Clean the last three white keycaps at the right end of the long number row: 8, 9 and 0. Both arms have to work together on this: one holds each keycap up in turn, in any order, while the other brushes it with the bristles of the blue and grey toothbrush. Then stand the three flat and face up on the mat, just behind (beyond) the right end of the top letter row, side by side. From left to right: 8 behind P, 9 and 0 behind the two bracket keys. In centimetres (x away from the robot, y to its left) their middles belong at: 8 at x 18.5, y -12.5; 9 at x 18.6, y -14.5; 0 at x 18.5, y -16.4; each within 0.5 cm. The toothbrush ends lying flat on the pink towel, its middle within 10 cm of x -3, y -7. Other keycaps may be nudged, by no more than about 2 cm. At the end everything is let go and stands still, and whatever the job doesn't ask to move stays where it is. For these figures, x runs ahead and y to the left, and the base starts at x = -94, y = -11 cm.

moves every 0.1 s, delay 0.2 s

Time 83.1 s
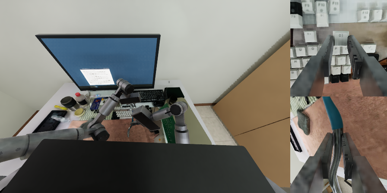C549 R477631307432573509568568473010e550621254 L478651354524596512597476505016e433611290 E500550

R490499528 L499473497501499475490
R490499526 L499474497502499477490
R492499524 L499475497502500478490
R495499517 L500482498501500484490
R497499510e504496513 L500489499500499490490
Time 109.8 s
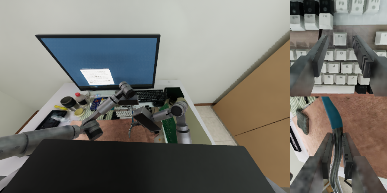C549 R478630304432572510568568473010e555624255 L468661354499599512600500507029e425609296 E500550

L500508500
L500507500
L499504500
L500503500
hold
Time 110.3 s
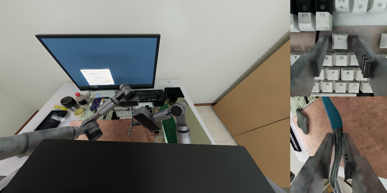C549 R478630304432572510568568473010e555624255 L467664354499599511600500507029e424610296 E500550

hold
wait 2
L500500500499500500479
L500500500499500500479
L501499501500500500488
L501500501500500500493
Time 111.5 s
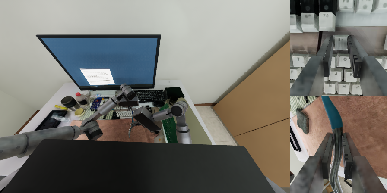C549 R478630304432572510568568473010e555624255 L467665354499599511600500507016e424610296 E500550

L502481500501500496490
R499499503 L505477500501500489490
R498500507 L507476500501500483490
R495500514 L509473501502500478490
R493499520 L510473500502500476490
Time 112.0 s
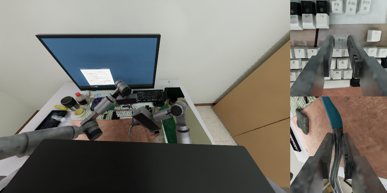C549 R478631305432573509568568473010e554623256 L470654354515598512599484507016e422611295 E500550

R491499525 L509473499502500476490
R490499528 L510473499502500476490
R491499526 L509474500501500477490
R492499524 L509475500501500477490
R494499516 L506481500501499484490
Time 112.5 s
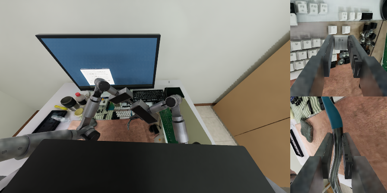C549 R474631318432573509568568473010e553620264 L475640354556582514582443505016e416617289 E500550

R496499510 L504488499501499490490
R498499505 L502494499501500495490
hold
hold
hold
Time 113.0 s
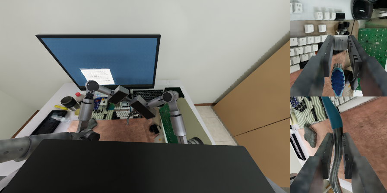C549 R472631323432572510568568473010e553617269 L477634354569571515571430505016e415620286 E500550

R500498504
R500497507
R501499511
R503502514
R505506514
R507508512
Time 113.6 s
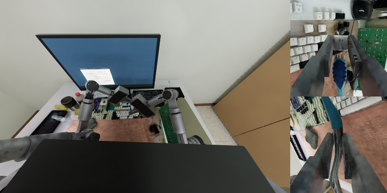C549 R473630327432572509568568473010e553616271 L477634354569571515571430505016e415620286 E500550

R504504509
R502502509
R501501507
R500500505
R501501499
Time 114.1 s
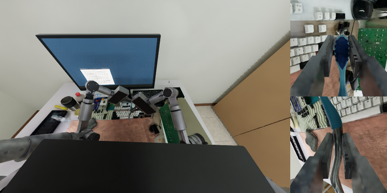C549 R474632331431572509568569475010e554615273 L477634354569571516571430505016e415620286 E500550

R502501492
R502501489
R502501488
R501501496
R500500507
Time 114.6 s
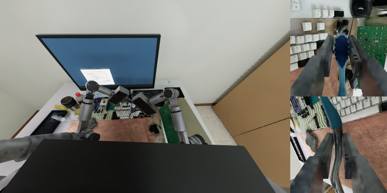C549 R474632328431572510568569474010e554616272 L477634353569571515571430505016e415620286 E500550

R499500512
R499500513
R501501504
R501500496
R502501491
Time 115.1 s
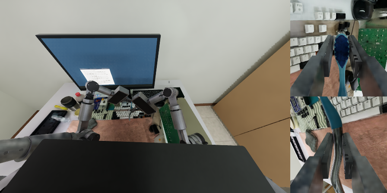C549 R474632331431572509568569475010e554615273 L477634354569571516571430505016e415620285 E500550

R502501488
R501501494
R500501502
R499500509
R500500513
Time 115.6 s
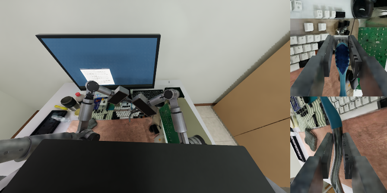C549 R474632328431572510568569475011e554616272 L477635353569571515571430505016e415620285 E500550

R500500507
R501501500
R502501494
R502501488
R501501492
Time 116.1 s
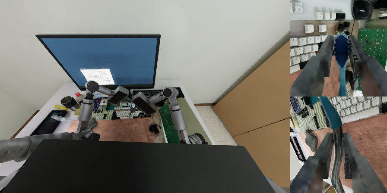C549 R474632330431572510568569475011e555615273 L477634353569571515571429505016e415620285 E500550

R501501497
R500500506
R499500512
R499500512
R500501511
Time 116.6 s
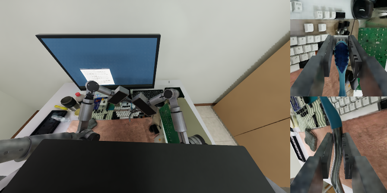C549 R474632330431572509568569475011e555616272 L477635354569571515571430505016e415620285 E500550

R501501506
R501501502
hold
R501500502
R501500502
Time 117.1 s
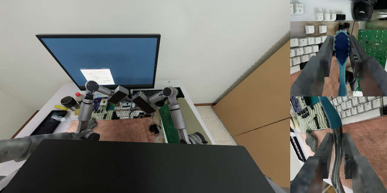C549 R474632332431572509568569475011e555615274 L476634354569571516571430506016e415620285 E500550

hold
hold
hold
R500500498
R500500496
R500499492
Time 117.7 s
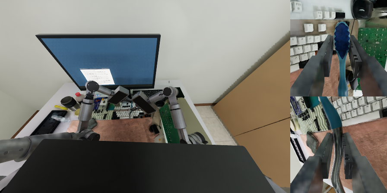C549 R474632333431572510568569474011e555615274 L477634353569571515571430505016e415620285 E500550

R499497488
R497495486
R495494485
R496494479 L499503501500500503490
R498494473 L499505502500500506490
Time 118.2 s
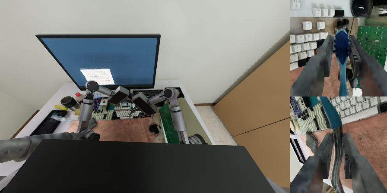C549 R474631330432572512568568472011e554616271 L478634352569571513571430505016e416619286 E500550

R504497466 L497510503499500513490
R509498464 L497514500498500518490
R510500463 L497515501499500520490
R510500464 L497517501499500522490
R508499474 L496517502499500523490
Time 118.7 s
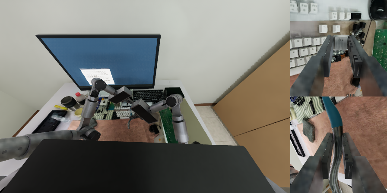C549 R476629311432572510568568472010e553621262 L475641354549586514586450506016e418615291 E500550

R505499484 L496516502498500522490
R502499493 L497516501498500521490
R500499498 L497516501499500521490
L498517501499500517490
L499517501499500512490
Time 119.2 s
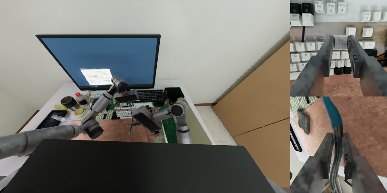C549 R478629304432572510568568472010e554623255 L473651354510599511599489507016e425608297 E500550

L499516501500500506490
L500515500
L500512500
L500508500
L501503500
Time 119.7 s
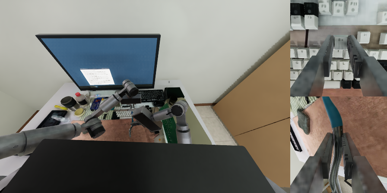C549 R478629304432572510568568473010e554624255 L473658355500599511600500507016e429605298 E500550

L500501499
hold
hold
hold
hold
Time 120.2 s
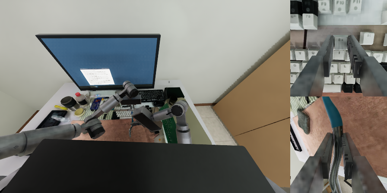C549 R478629304432572510568568473010e554624255 L473659355499599511600500507016e429606298 E500550

L501501500
L500502500
L500504500
L500506500
L500507500
L500508500
L500508500
L500507500
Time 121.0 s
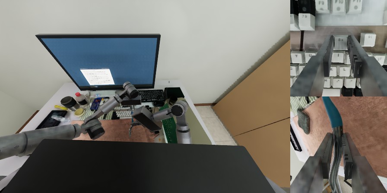C549 R478629304432572510568568473010e554624255 L473662355500599511600499508016e428607297 E500550

L501504500
L500503500
hold
hold
hold
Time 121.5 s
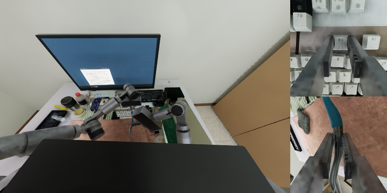C549 R478629304432572510568568473010e554624255 L473664355500599511600499508016e428607297 E500550

hold
L500500500500500500514
L500500500500500500507
hold
hold
hold
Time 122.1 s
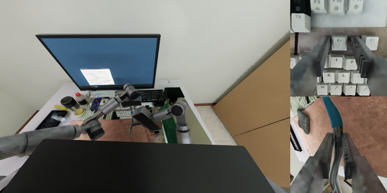C549 R478629304432572510568568473010e554623255 L473664355500599512600499508024e428607297 E500550

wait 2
R501502499500498497491 L500498500
R501504498501497495491 L501495500
R503507497504495490491 L501491500
R504511495505493486491 L501488500
R504513495505491484491 L504489500
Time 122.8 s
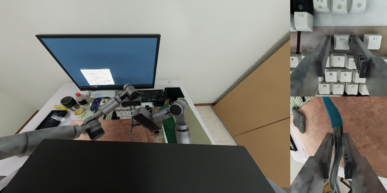C549 R479632302438578508575562477010e553622258 L473664354499599511600501508023e429607297 E500550

R505513495505490483491 L508492500
R505513495506491483491 L511495501500500500540
R505513495506491483491 L513496501500500500540
R505513495506490483491 L513497501500500500540
R505513495506490483491 L513498501500500500540
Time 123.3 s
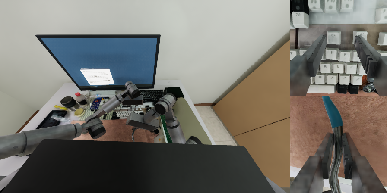C549 R482639299463593507593537497010e550617267 L477660354499599511600500507047e431604298 E500550

R505513495505491482491 L509498500500500500533
R505513495505491483491 L506498500500500500520
R504514496505492487491 L503499500500500500507
R503516497504494489491e497494505
R502517498502497494491e502499504
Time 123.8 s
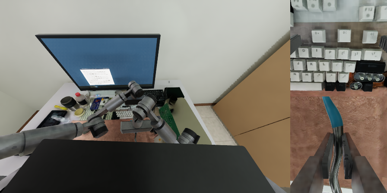C549 R485647296491599512599507515010e545611271 L481660354499599510600500507092e435602299 E500550

R500517500
R500514500
R500509500
R501504500
hold
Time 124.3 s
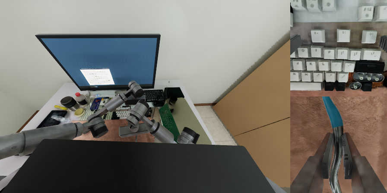C549 R485654296496599514598502519010e546611271 L481660354499599510600500507092e435602299 E500550

hold
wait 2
R500502500 L500501500
R500504500 L500502501
R500509500 L501504501
R500513500 L502507500
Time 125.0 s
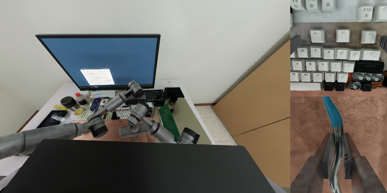C549 R485656296496599514598502519010e546612271 L481660354499599510600500507092e435602299 E500550

R500514500 L501508500
R500513500 L500508500
R500511500 L500508500
R500510500 L500507500
R500507500 L500505500
